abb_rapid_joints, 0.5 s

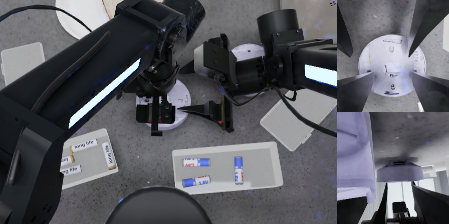R joints 9 138 80 -14 -62 -67, 410 -34 54, -1 89 -46, -100 3 8, 70. L joints -31 140 108 -57 -1 -118, 395 10 51, -2 0 -100, -100 5 2, 54. Camera 158 -4 719, 30 0 -95, -2 -100 0
T_ROB_R: MoveAbsJ [8.7,137.8,80.1,-14.0,-61.5,-66.8], vmax, fine, tool0;
T_ROB_R: g_MoveTo 70.5;
T_ROB_L: MoveAbsJ [-31.4,139.9,108.1,-57.1,-0.7,-118.2], vmax, fine, tool0;
T_ROB_L: g_MoveTo 53.8;

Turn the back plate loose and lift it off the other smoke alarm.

T_ROB_R: MoveAbsJ [8.8,138.5,80.4,-13.9,-63.8,-66.6], vmax, fine, tool0;
T_ROB_R: g_MoveTo 70.7;
T_ROB_L: MoveAbsJ [-31.4,139.6,107.5,-56.0,-0.8,-117.9], vmax, fine, tool0;
T_ROB_L: g_MoveTo 42.7;
